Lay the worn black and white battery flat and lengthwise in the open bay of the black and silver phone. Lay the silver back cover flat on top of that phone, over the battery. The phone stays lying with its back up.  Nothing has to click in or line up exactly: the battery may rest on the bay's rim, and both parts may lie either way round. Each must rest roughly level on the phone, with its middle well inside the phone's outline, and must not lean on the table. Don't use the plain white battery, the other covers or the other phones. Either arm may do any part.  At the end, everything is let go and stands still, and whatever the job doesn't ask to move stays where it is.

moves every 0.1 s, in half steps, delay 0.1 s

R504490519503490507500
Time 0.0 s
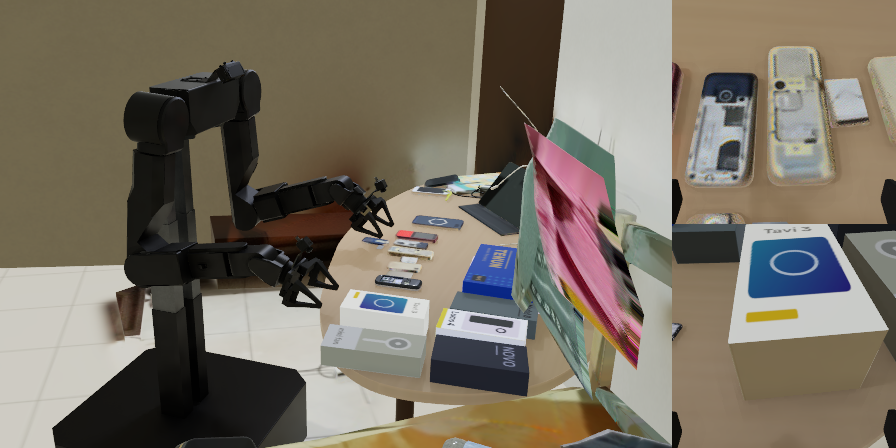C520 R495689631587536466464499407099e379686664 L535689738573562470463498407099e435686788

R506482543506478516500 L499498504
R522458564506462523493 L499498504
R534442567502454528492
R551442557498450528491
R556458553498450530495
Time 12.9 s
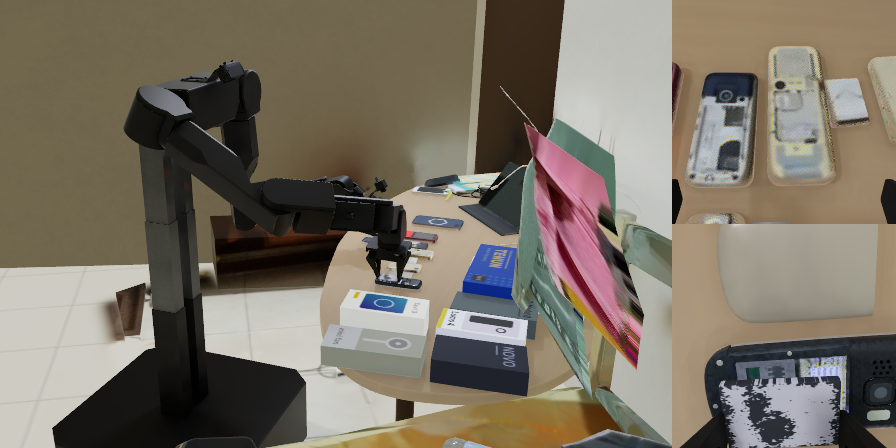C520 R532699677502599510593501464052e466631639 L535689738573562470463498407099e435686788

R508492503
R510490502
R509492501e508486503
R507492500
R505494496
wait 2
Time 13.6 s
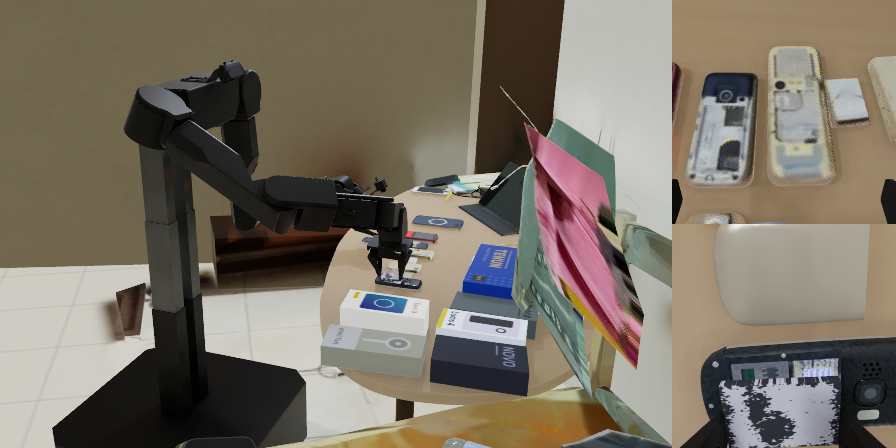C520 R533698677503600509594500465052e467629639 L535689738573562470463498407099e435686788

hold
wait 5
R501502503
R502504504
R504506505
R503506507500496500500
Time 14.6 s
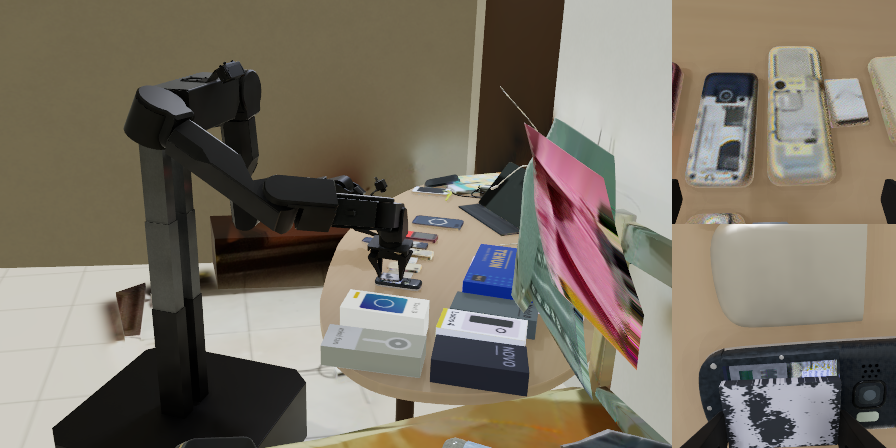C520 R533698677503599510593500464052e467629640 L535689738573562470463498407099e435686788

R502504504
hold
R501500496497500501514
R499500497498500499510
R500500500498500499505
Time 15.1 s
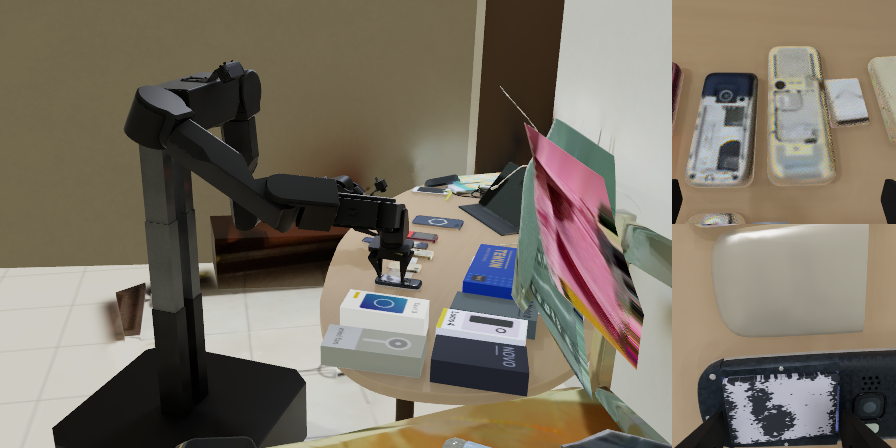C520 R534699678503599510594501465059e468629641 L535689738573562470463498407099e435686788

hold
hold
hold
R499494502
R497488501
R491474496504504498500 L499498494503512507500
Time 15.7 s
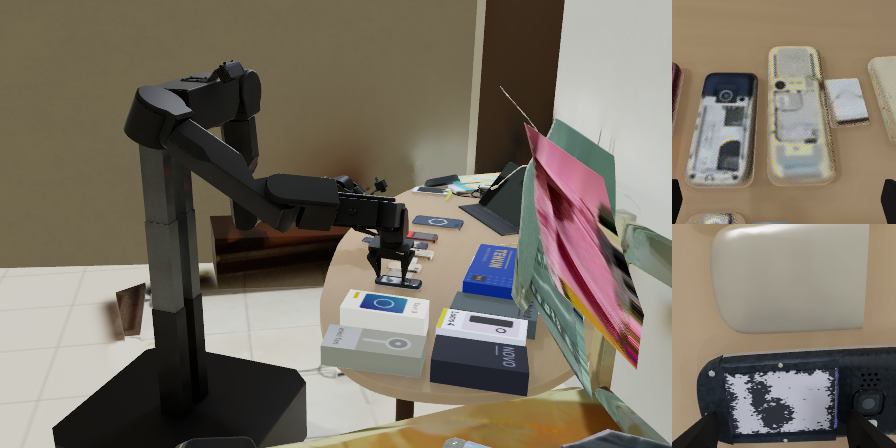C520 R533698678503600508594500466062e467629639 L535689738573562470463498407099e436686788

R486460493507510497500 L496494488505522511500
R457452468515526493500 L508484479513536514500
R426456456521538490500 L511480464516550519500
R401472450524538487500e373538375 L520482453522552518500
R402476459523538484500e373524392 L521494449525550520500
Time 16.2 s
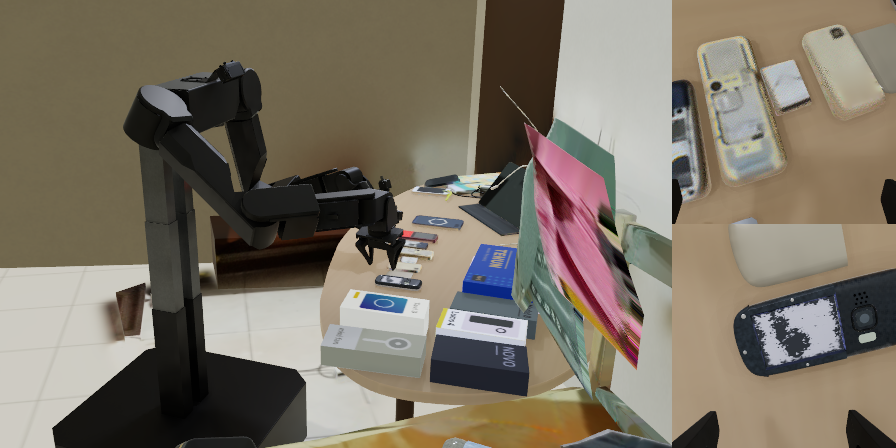C520 R525688672511598517583500444062e454634625 L532686730551574455436497423099e449682793

R401480463517536483500 L520502436525552520500
R401484470521538480500 L522504433527552517500e633434495
R399496466516538480500 L525512432530550513495e633422490
R402494459514540480500 L527520441536550511495
R421490470511530484500 L525526437535550512500
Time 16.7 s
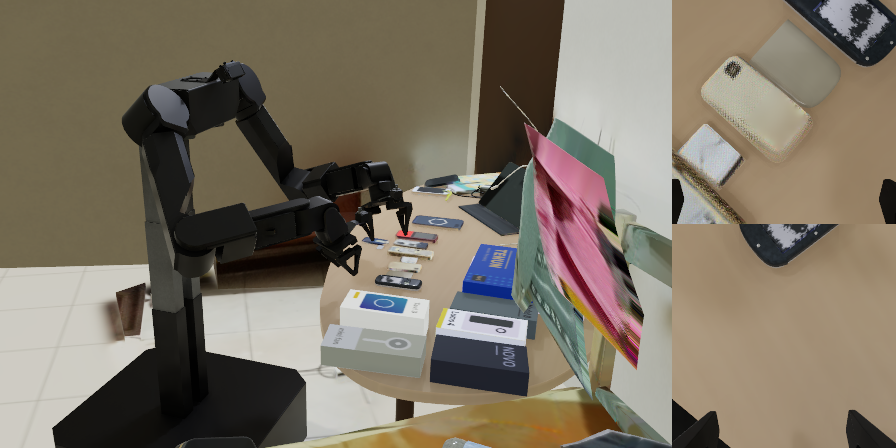C520 R504686662535591523554500416062e423642607 L535684711517589457407500463096e480667790

R437492478506520487500 L525530429533550508500e607406433
R469492488503510492500 L516536424531550507500e599400420
R484494491 L519542440538552502500
R496496492 L513546460529540503500
R497498491 L508544471525530503500
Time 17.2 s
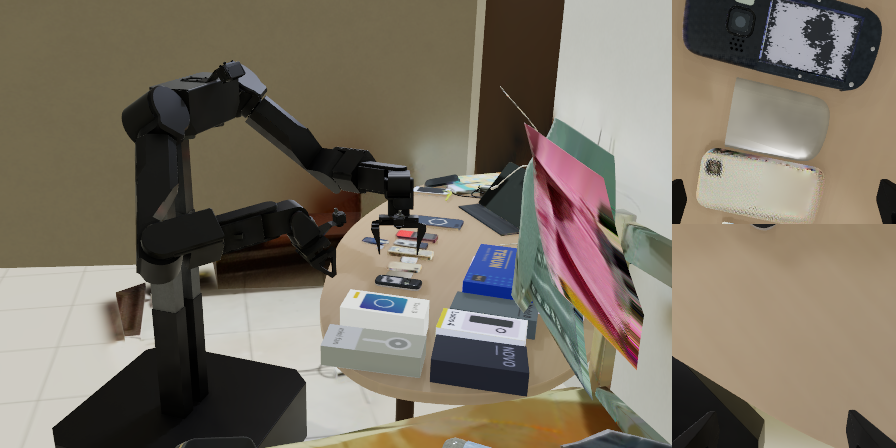C520 R494685659545587522543500410062e408644603 L539690696500598480401502511095e502646774

R497498491 L506538492519520501500e526446452
R497500491 L506532499514512500500e521452466
R496502492 L510516507512512496500
R498502496 L508512503508506498500
L501508496
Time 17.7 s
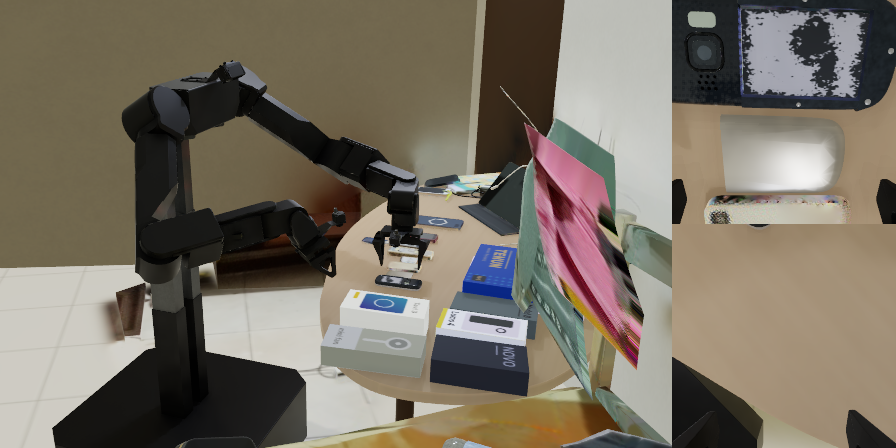C520 R494684658545587521543500410062e408644603 L540697694498600492404500527095e507636763

L497502491
L499498494
L501498496
L501498496
L501498496
L501498496
L501498496
hold
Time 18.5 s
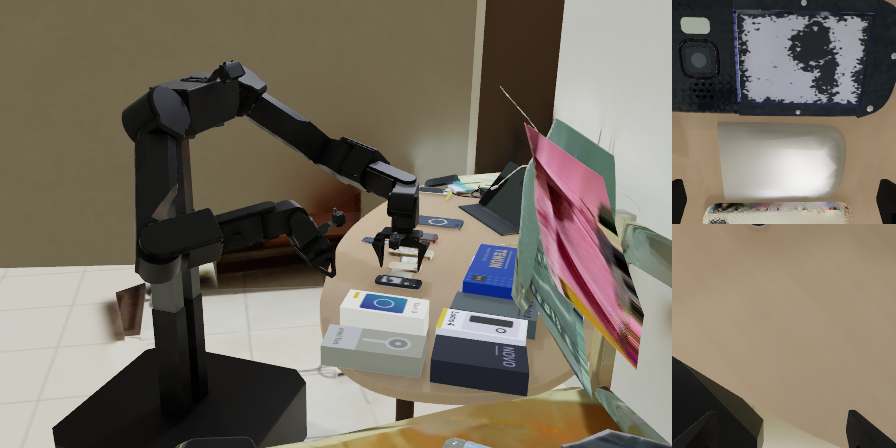C520 R494684658545587521543500409062e408644603 L540698693497600493404499528095e507636762

hold
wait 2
L500506500
L498512499500502500500
L494516498
L494516498
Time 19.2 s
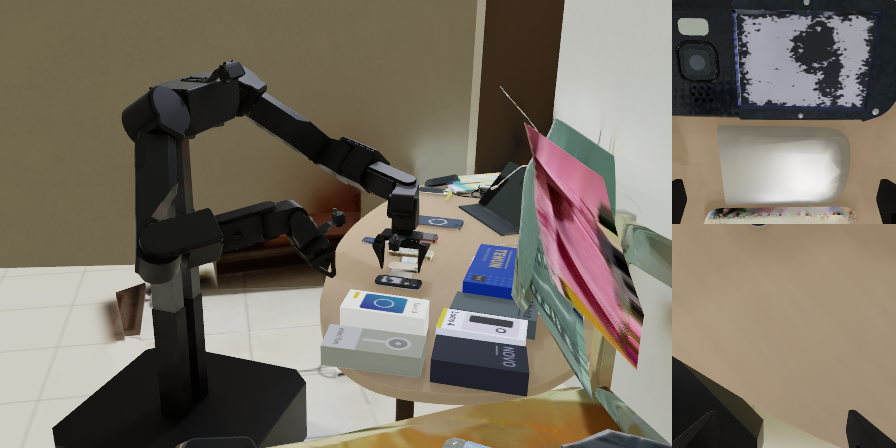C520 R494684658545587521543500409062e408644603 L540699693498600493404500529095e507635761

L496512499
L494514501
L494514501e502494497
L494516501e502494497
L499512504
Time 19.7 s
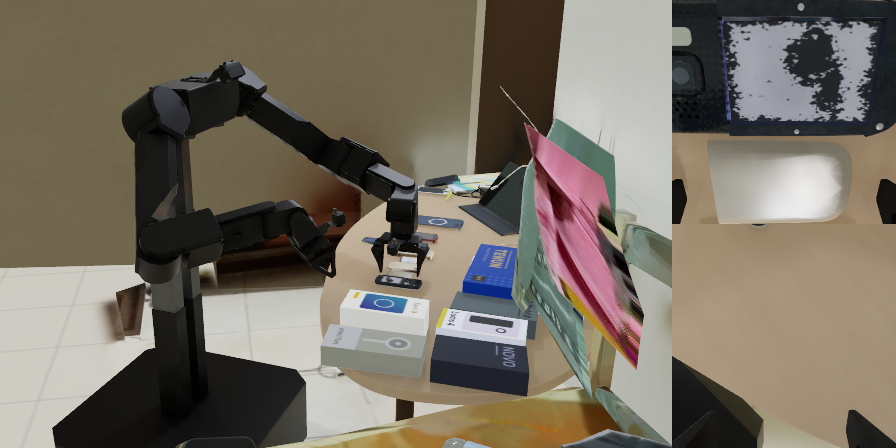C520 R494684658545587521543500409062e408644603 L539702692498600494405500530095e507635760

L503506502
L501508503
L501508503
L498506503
L498506503
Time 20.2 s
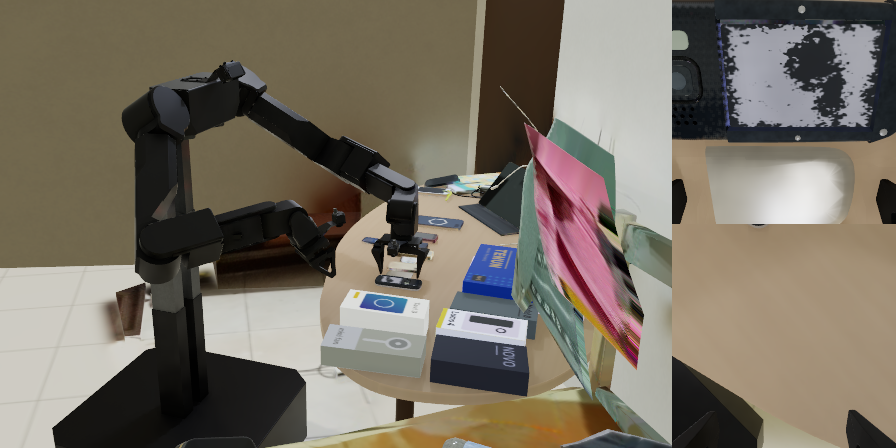C520 R494684658545587521543500409062e408644603 L540702692498600493405500530095e508635760

L498506503
L498508503
L498506503
L498506503
L501504503
hold
L501502503501500498491
L501504503499500497491
L499502502499502497471
L498502503499502497476
L498502503501502498488
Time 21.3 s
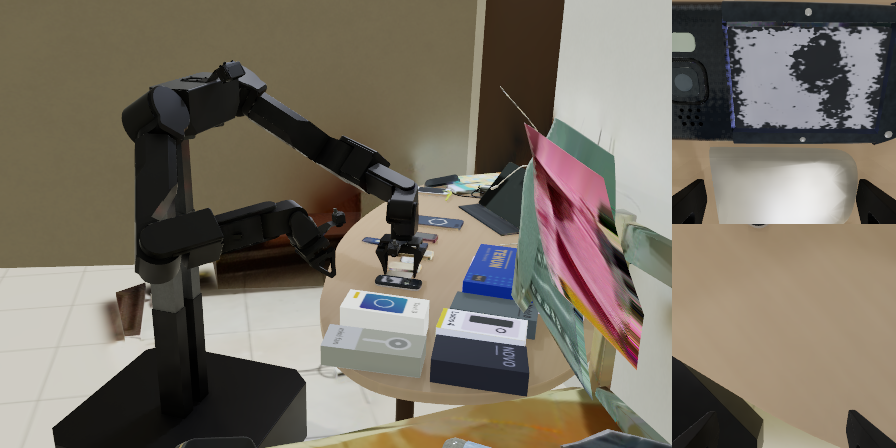C520 R494684658545587521543500409062e408644603 L540702692499600493405501530071e508634759

L496504502500502500494
L496504502500500500494
L496504502500500500494
L494504501500500500504
L494504501
L494504501
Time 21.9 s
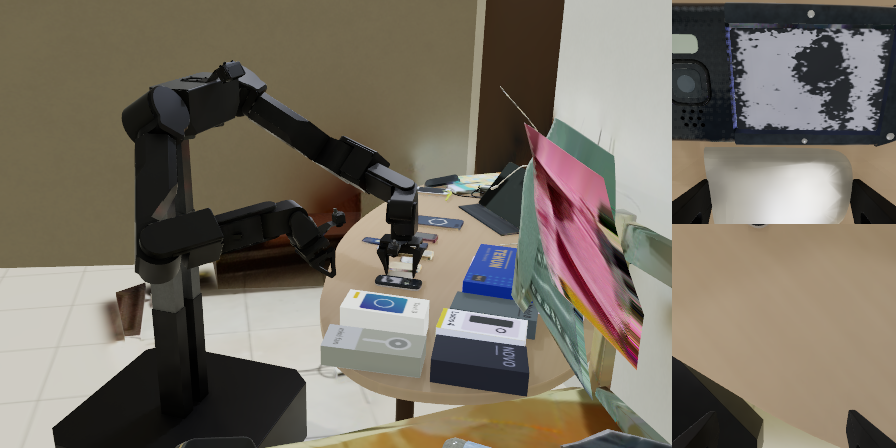C520 R494684658545587521543500409062e408644603 L540702692499600493405502530068e508635759

L498504503
L498504503
L498504503
L498504503
L498504503
L498498503
L498494503
L501484503
L503476502
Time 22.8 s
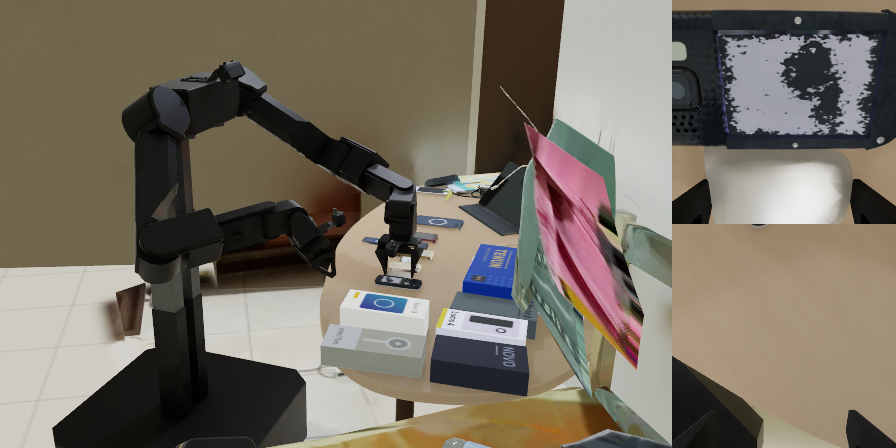C520 R494684658545587521543500409062e408644603 L539702692499600494405501531068e507635760

L507464500
L510454492
L501450471495500497500
L495448455495502497500e511470481
L495456458494504498500e513466482
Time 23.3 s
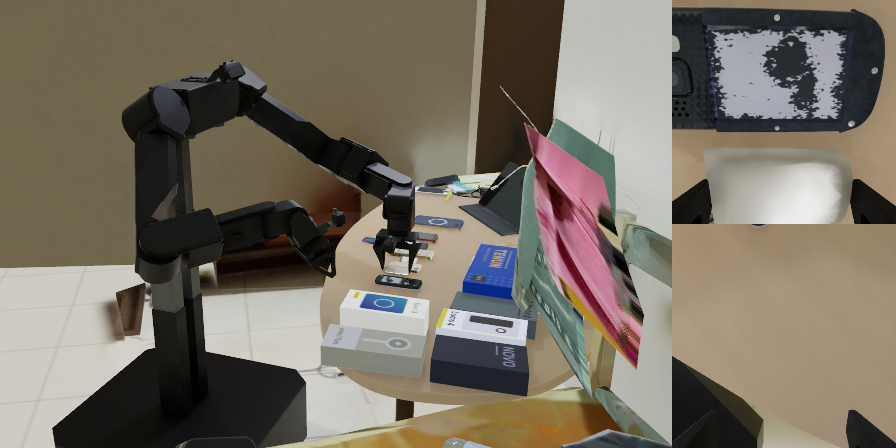C520 R494684658545587521543500409062e408644603 L537699692497600496404499529068e507635761

L500468461497506493500
L494472452496502495500
L486476446
L490478452497504498500e505472465
L501480471e509468480
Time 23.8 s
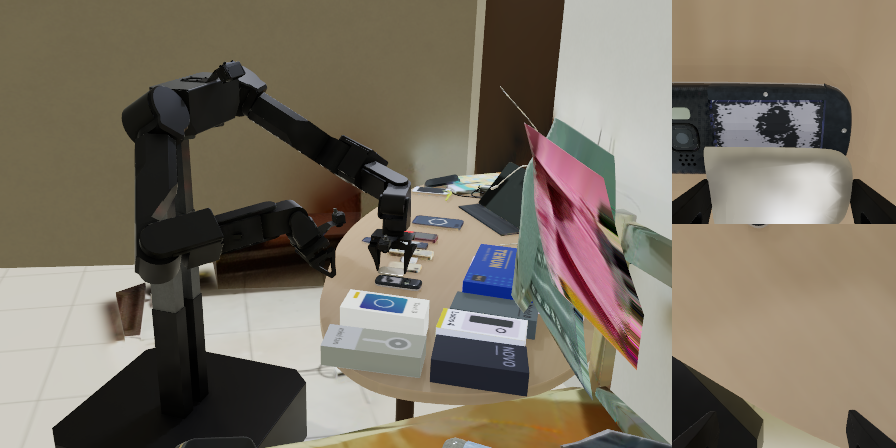C520 R494684658545587521543500409062e408644603 L533697684497600494405499530068e508633757

L511482484
L511486481
L508492479
L506492477
L507494483
